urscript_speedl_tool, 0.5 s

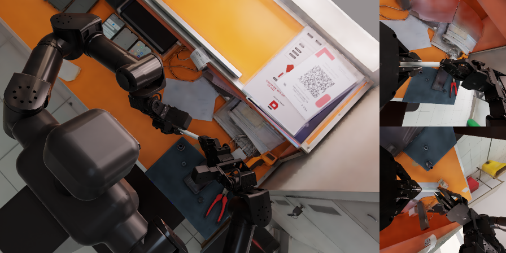R 48 1154 170, -49 55 68, 20 -69 70, 0. L -34 1158 206, 46 85 -24, -45 0 -89, 13. Camera 1317, 0 98 18, 100 0 0

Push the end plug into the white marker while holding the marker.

speedl(in_tool([-0.010, -0.003, -0.013, 0.00, 0.00, 0.01]), a=5) # right
rq_move(255) # right
speedl(in_tool([-0.001, 0.000, 0.000, 0.00, 0.00, 0.00]), a=5) # left
rq_move(255) # left
